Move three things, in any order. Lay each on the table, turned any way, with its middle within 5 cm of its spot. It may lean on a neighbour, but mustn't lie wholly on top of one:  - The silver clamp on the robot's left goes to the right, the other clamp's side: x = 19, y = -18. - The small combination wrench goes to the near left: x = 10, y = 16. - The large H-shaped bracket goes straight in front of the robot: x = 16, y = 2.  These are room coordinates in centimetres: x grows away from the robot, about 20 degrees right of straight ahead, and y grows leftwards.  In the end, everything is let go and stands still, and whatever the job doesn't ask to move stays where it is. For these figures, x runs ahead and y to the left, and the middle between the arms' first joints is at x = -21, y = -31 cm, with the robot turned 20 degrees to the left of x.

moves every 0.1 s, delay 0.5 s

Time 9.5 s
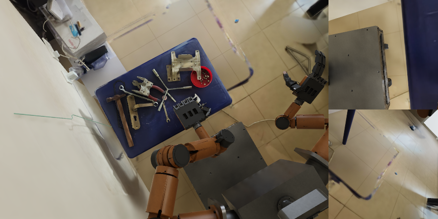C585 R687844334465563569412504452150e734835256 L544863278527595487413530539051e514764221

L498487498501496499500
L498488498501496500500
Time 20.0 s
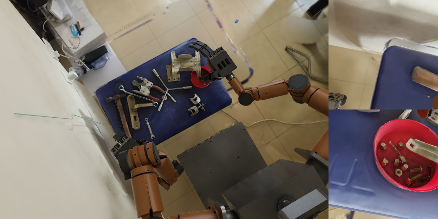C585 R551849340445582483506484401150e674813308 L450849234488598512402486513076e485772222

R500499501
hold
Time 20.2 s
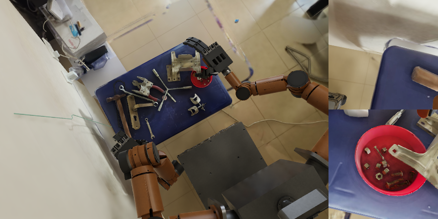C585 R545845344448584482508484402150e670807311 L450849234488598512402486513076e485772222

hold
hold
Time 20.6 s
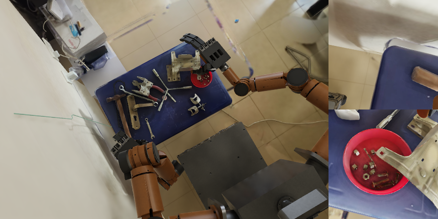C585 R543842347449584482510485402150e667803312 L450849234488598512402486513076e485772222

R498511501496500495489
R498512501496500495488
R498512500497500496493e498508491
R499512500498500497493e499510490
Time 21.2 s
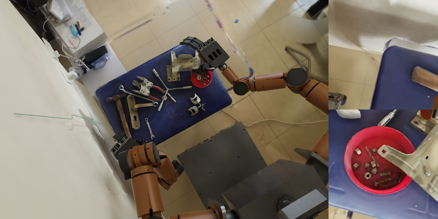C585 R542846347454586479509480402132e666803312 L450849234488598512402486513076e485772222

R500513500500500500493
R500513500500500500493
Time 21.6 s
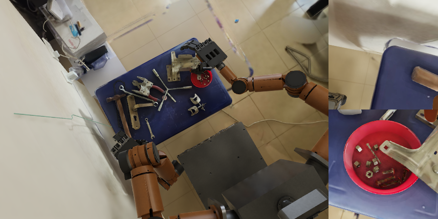C585 R542851347459588475507476403118e665805309 L450849234488598512402486513076e485772222

R500500500500500500488
R500501499500500500489e502506495
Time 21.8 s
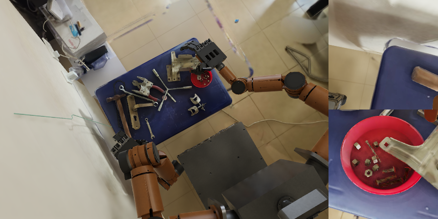C585 R542853347459587475507476403115e665806308 L450849234488598512402486513076e485772222

R500497500500500500495e503505497
R500493500
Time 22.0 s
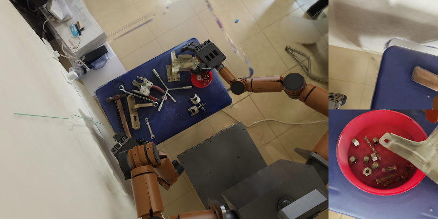C585 R542856347458587475507476403101e664806306 L450849234488598512402486513076e485772222

R500489500
R500488500
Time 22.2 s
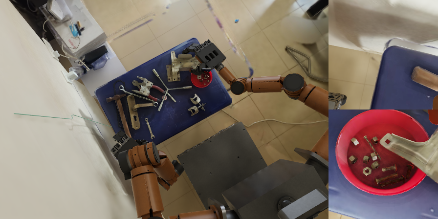C585 R542856347458587475507476403088e664807306 L450849234488598512402486513076e485772222

R500488500500500500496
R500487500
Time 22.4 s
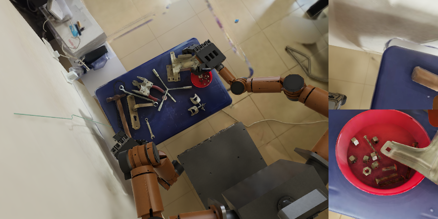C585 R542856347459588475508476403079e664807305 L450849234488598512402486513076e485772222

R499488497
R499489495e502505497
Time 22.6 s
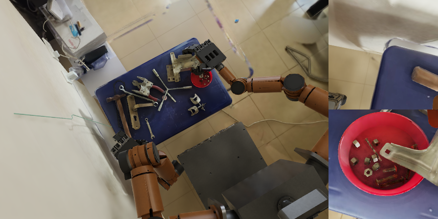C585 R542854347459587475507476403077e665807306 L450849234488598512402486513076e485772222

R499489494e503506496
R499490493
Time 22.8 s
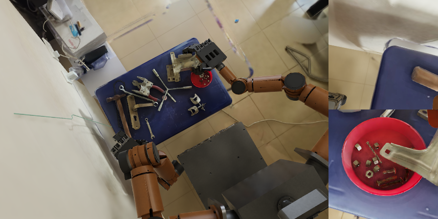C585 R542852347459588475507475403077e665806307 L450849234488598512402486513076e485772222

R499489493500500500496
R499489493
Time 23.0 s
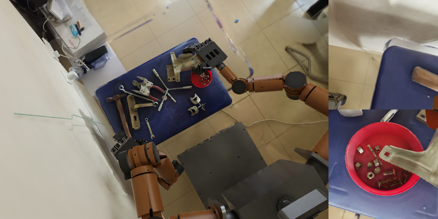C585 R542849346459588475507475403073e666806308 L450849234488598512402486513076e485772222

R500494496
hold
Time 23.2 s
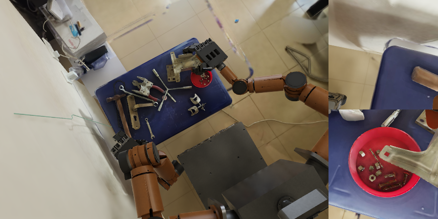C585 R541847345459588475507476403073e666807308 L450849234488598512402486513076e485772222

hold
hold
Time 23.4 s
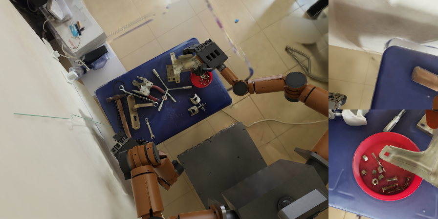C585 R541845344459588475507475403072e666807308 L450849234488598512402486513076e485772222

hold
hold
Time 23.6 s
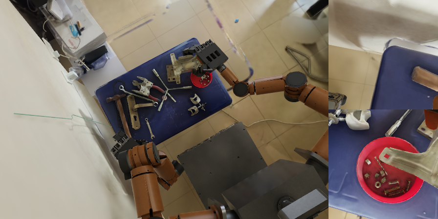C585 R541843342459588475507475403069e666807308 L450849234488598512402486513076e485772222

hold
hold
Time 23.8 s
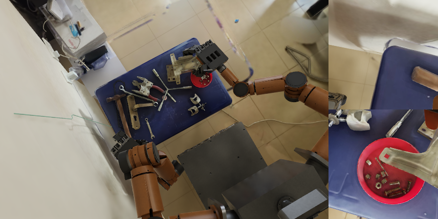C585 R541843342459588474507475403069e666807308 L450849234488598512402486513076e485772222

R490498485500496501500e496498497
R469496445500488503500e485494490
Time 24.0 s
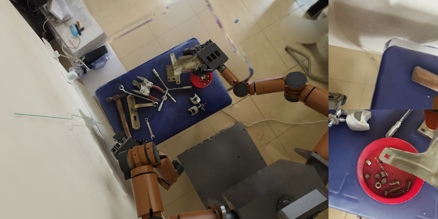C585 R541843342459588475507475403069e666807308 L450849234488598512402486513076e485772222

R453496401500478504500e473488481
R452499376501473502500e469485476
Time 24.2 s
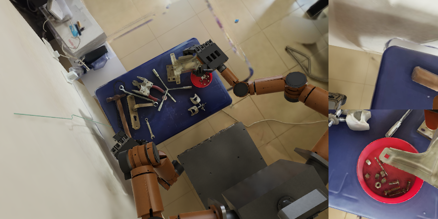C585 R541843342459588475507475403069e666807308 L450849234488598512402486513076e485772222

R464504375501473501500e469484472
R478507393501477500500e476486475
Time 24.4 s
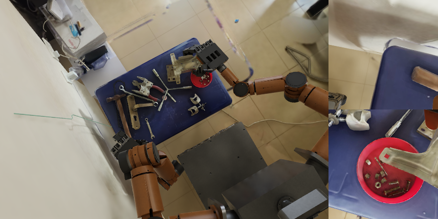C585 R540843341459587474509475403069e665807307 L450849234488598512402486513076e485772222

R492507438502487499500e486491484
R498503477501495499500e495497494
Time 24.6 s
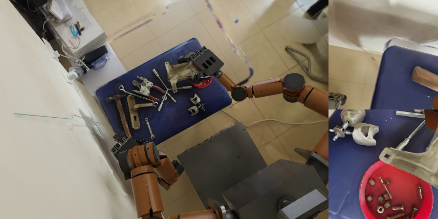C585 R532842325460586468521475405069e661805305 L450849234488598512402486513076e485772222

R500501496
R500499500
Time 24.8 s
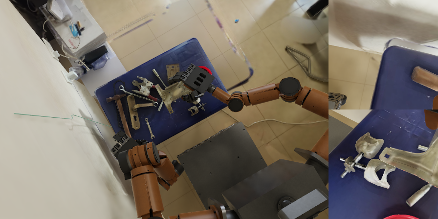C585 R522842297466585460541476412069e655802299 L450849234488598512402486513076e485772222

hold
hold
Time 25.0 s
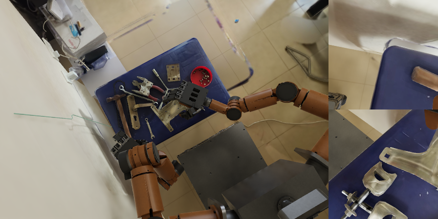C585 R518844278472586457553476419069e650799295 L450849234488598512402486513076e485772222

R499506500
R498512500500502500500
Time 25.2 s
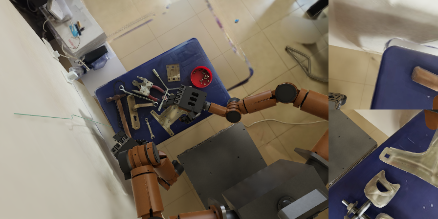C585 R518844274474586456555476420069e649798294 L450849234488598512402486513076e485772222

R498514500
R498513499500502500500
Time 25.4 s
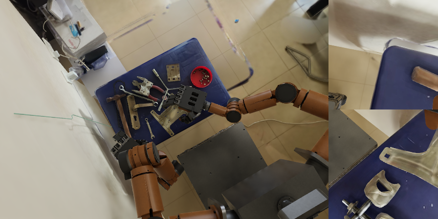C585 R518844274474586456555476420069e650798294 L450849234488598512402486513076e485772222

R499513500e502513483
R500514499e503512485
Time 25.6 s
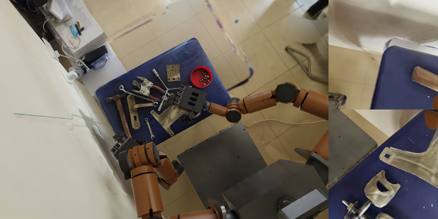C585 R518845274474586456555476420069e649799293 L450849234488598512402486513076e485772222

R500515500
R500513500
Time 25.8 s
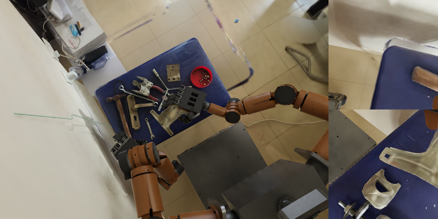C585 R518847274473586457554476419069e649800291 L450849234488598512402486513076e485772222

R500511499
R500509500
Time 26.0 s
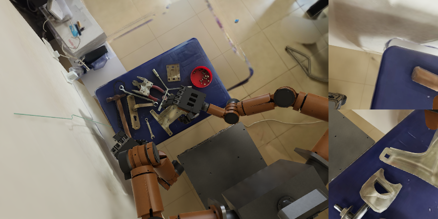C585 R517850274473586457553476418069e649802288 L450849234488598512402486513076e485772222

R500504500500501500526
R500502500501501500526
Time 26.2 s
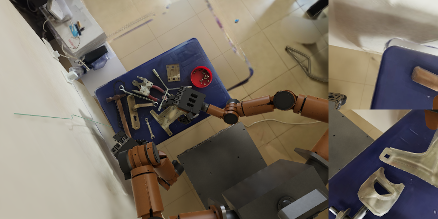C585 R517853274472586457553476418069e650804285 L450849234488598512402486513076e485772222

R500501499500500500530
R501500500500500500522
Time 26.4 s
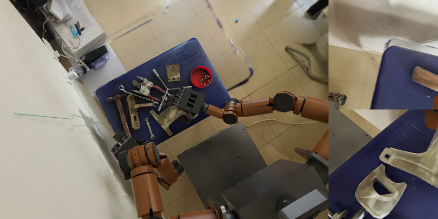C585 R517856274472586457553476418069e649805283 L450849234488598512402486513076e485772222

R500494500500500500508
R500489500
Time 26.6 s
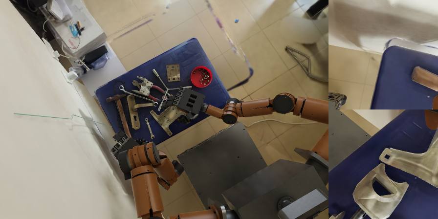C585 R517857274472586457552476418077e649806281 L450849234488598512402486513076e485772222

R500487500
R500487500
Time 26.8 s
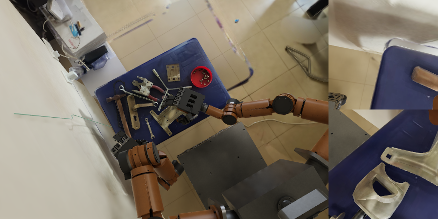C585 R517858274472586457552476418101e649806281 L450849234488598512402486513076e485772222

R501487502
R501487503
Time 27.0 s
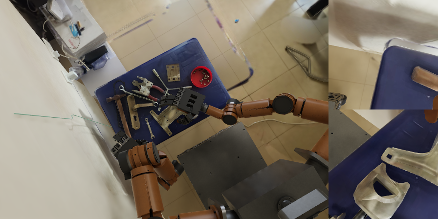C585 R517857274472586457552476418116e649806281 L450849234488598512402486513076e485772222

R502488504500500500505
R504489506500500500505
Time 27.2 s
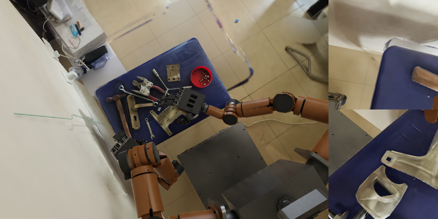C585 R517855274472586457552476418116e649805283 L450849234488598512402486513076e485772222

R504490507
R504490507
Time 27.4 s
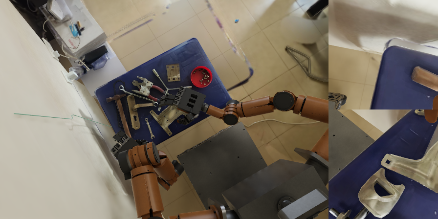C585 R517852274472586457552476418116e650804285 L450849234488598512402486513076e485772222

R505489507e508504509
R505489507e508506508
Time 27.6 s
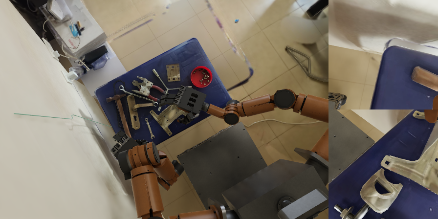C585 R517849275472586457552476418118e650803288 L450849234488598512402486513076e485772222

R505490507
R504490507
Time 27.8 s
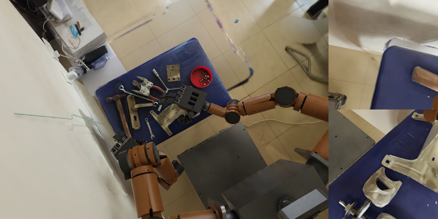C585 R518847276472586457552476418121e651802290 L450849234488598512402486513076e485772222

R502494505
R501498502
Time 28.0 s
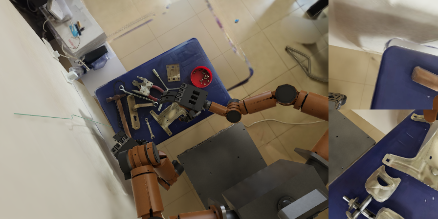C585 R519845277472586458552477418121e652802293 L450849234488598512402486513076e485772222

hold
hold
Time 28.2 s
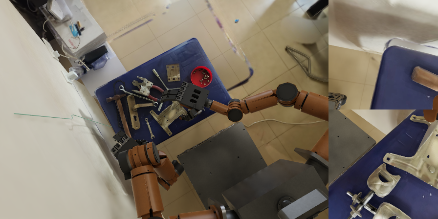C585 R520843279472586458552476418121e653803295 L450849234488598512402486513076e485772222

hold
hold
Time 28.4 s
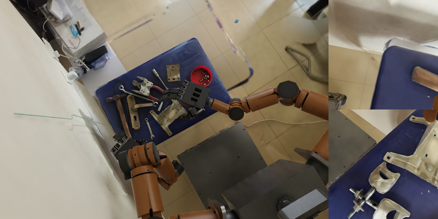C585 R521841280472586457552476418121e654803296 L450849234488598512402486513076e485772222

hold
hold
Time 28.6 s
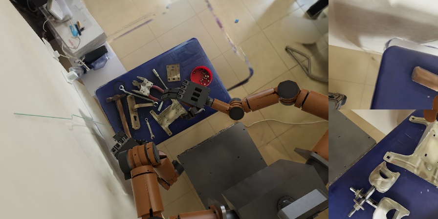C585 R521841280472586457552476418121e654803297 L450849234488598512402486513076e485772222

hold
hold
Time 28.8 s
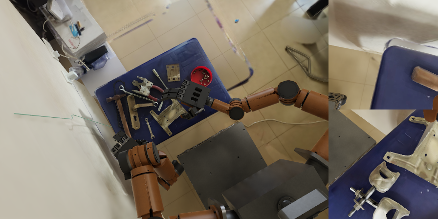C585 R521841280472586457552476418121e654803297 L450849234488598512402486513076e485772222

hold
hold
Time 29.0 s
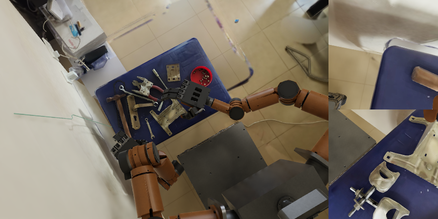C585 R521840280472586457552476418121e654803297 L450849234488598512402486513076e485772222

hold
hold
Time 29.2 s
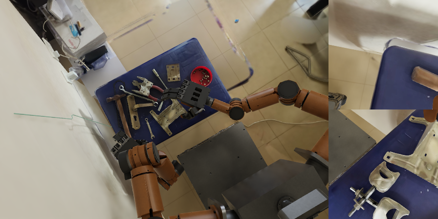C585 R521840280472586457552476418121e654803297 L450849234488598512402486513076e485772222

hold
hold
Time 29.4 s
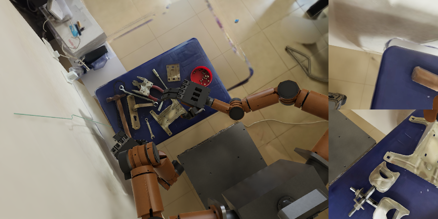C585 R521840280472586457552476418121e654803297 L450849234488598512402486513076e485772222

done
